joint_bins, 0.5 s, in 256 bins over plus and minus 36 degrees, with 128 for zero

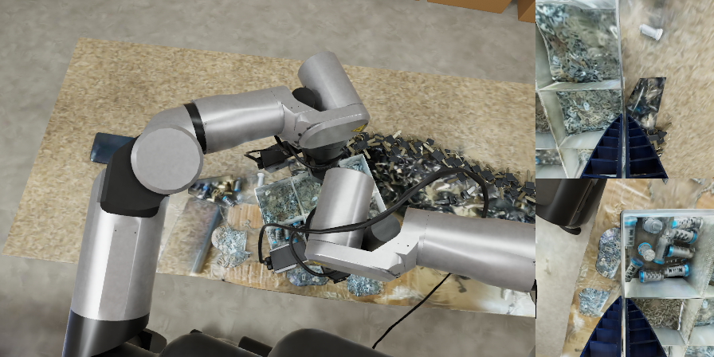R joints -122 -41 92 -110 72 -74 55, 291 -21 94, 4 -7 -100, 81 59 0, 3. L joints -112 38 -97 -66 -62 -78 96, 450 57 96, 0 -1 -100, 80 60 -1, 3. Camera 129 62 845, 34 10 -94, 33 -94 2

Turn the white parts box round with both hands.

132 139 122 138 128 122 162 0 127 114 124 147 133 126 165 0
